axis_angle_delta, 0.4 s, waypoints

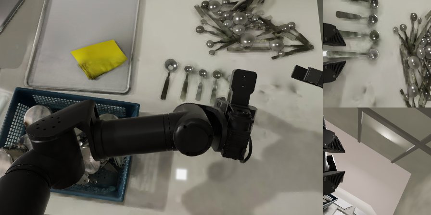R 430 -229 259, 10 94 32, 53 22 -82, 36. L 440 -129 29, 53 -7 -85, -13 -99 0, 30. Camera 154 39 782, 33 3 -95, 8 -100 0

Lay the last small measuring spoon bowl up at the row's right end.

right position: 0.0 0.0 0.0; rotation: 0.85 0.53 0.04 0.1; gripper: 3.7
left position: 1.4 6.2 5.5; rotation: -0.47 -0.74 0.48 0.4; gripper: 2.9
